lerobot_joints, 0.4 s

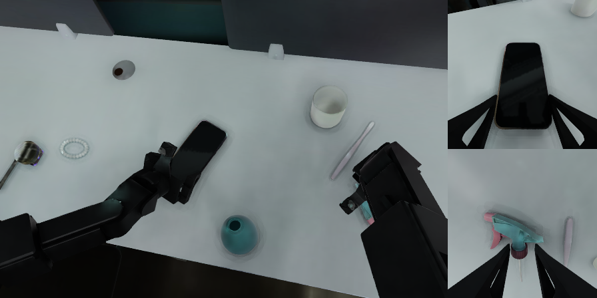R joints 72 159 -23 -55 -1 43 -43, 579 -331 35, 3 -3 -100, 72 70 0, 40. L joints 82 -33 -103 89 94 30 -23, 595 106 24, 66 -34 -67, -45 -89 1, 85. Camera 326 -126 830, 37 16 -92, 13 -98 -12
{"right_j1.pos": 71.8, "right_j2.pos": 159.4, "right_j3.pos": -23.2, "right_j4.pos": -55.1, "right_j5.pos": -0.8, "right_j6.pos": 43.2, "right_j7.pos": -43.1, "right_grip.pos": 40, "left_j1.pos": 82.5, "left_j2.pos": -32.6, "left_j3.pos": -102.6, "left_j4.pos": 89.1, "left_j5.pos": 93.7, "left_j6.pos": 29.8, "left_j7.pos": -22.8, "left_grip.pos": 85}

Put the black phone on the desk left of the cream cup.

{"right_j1.pos": 72.3, "right_j2.pos": 158.6, "right_j3.pos": -23.0, "right_j4.pos": -55.1, "right_j5.pos": -0.6, "right_j6.pos": 43.1, "right_j7.pos": -43.4, "right_grip.pos": 40, "left_j1.pos": 81.7, "left_j2.pos": -11.8, "left_j3.pos": -99.0, "left_j4.pos": 51.6, "left_j5.pos": 93.2, "left_j6.pos": 12.7, "left_j7.pos": -25.4, "left_grip.pos": 45}
